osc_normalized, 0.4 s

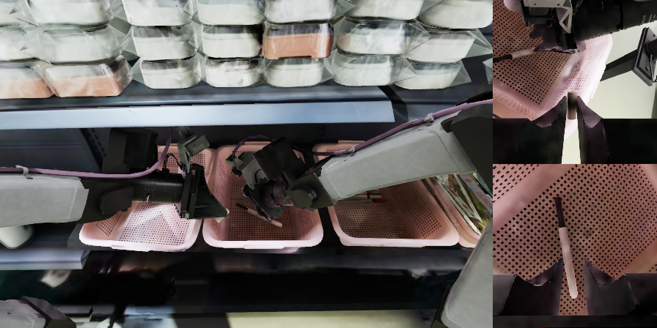R 310 -36 33, 55 41 -73, 74 -65 19, 23. L 231 58 129, 24 -89 -38, -77 -41 48, 11. Camera -94 5 532, 76 0 -65, -1 -100 -1

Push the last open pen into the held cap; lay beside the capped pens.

[-0.009, 0.002, 0.000, 0.003, -0.003, 0.004, 0.44, 0.000, 0.001, 0.001, -0.004, -0.005, 0.000, 1.00]
